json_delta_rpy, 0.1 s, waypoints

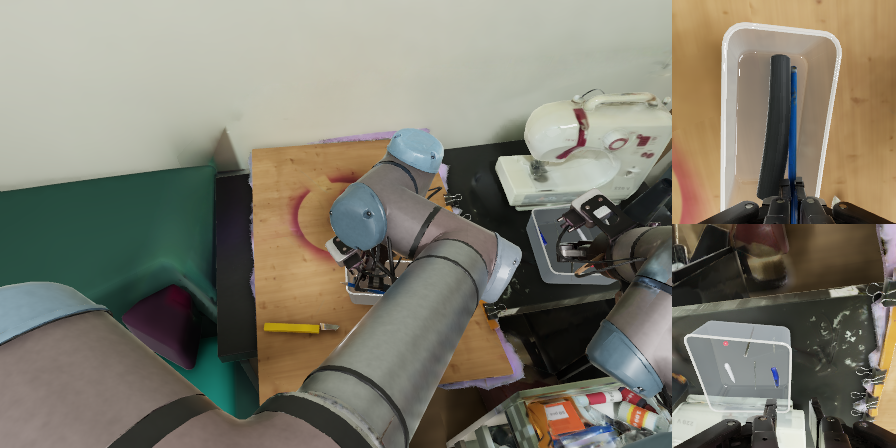R 494 -472 175, 55 -19 -82, 17 98 -11, 29. L 535 -106 80, -14 23 -96, -97 14 18, 6. Camera 189 5 785, 57 -10 -82, -17 -99 1

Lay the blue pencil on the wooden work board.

{"right": {"position": {"x": 0.0, "y": 0.4, "z": 0.6}, "rotation": {"roll": 0.1, "pitch": -0.1, "yaw": 0.0}}, "left": {"position": {"x": 0.6, "y": 2.8, "z": 20.5}, "rotation": {"roll": 0.0, "pitch": 0.0, "yaw": -0.1}, "grip": 0.00}}
